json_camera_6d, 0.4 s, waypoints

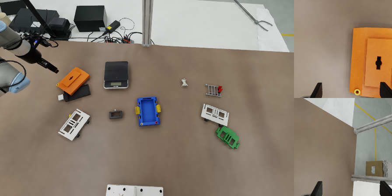R 855 -183 587, 58 -8 81, 76 -32 -57, 88. L -538 -165 714, -1 26 97, 88 47 -12, 88. Camera 725, 3 -40 -92
{"right": {"position": [0.855, -0.183, 0.587], "rotation": [-0.301, -0.945, 0.127, 0.758, -0.318, -0.570], "gripper": 0.088}, "left": {"position": [-0.538, -0.165, 0.714], "rotation": [0.479, -0.847, 0.229, 0.878, 0.465, -0.116], "gripper": 0.088}}

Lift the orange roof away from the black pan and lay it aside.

{"right": {"position": [0.855, -0.183, 0.587], "rotation": [-0.301, -0.945, 0.127, 0.758, -0.318, -0.570], "gripper": 0.088}, "left": {"position": [-0.477, -0.139, 0.717], "rotation": [0.510, -0.818, 0.265, 0.856, 0.453, -0.251], "gripper": 0.088}}
